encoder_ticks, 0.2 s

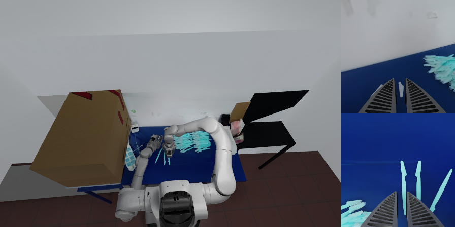R joints 37 -14 -131 -100 6 10 52, 409 4 44, 0 0 -100, 4 100 0, 19. L joints 78 12 12 -121 -3 52 -12, 588 74 46, 77 -35 -53, -42 -91 -1, 20. Camera -129 22 1303, 61 -4 -79, -8 -100 -1
2473,1894,560,911,2117,2162,2635,19,2933,2181,2181,668,2009,2645,1911,20

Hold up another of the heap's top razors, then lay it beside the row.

2489,1845,550,908,2159,2117,2648,19,2977,2189,2178,592,2009,2673,1912,22
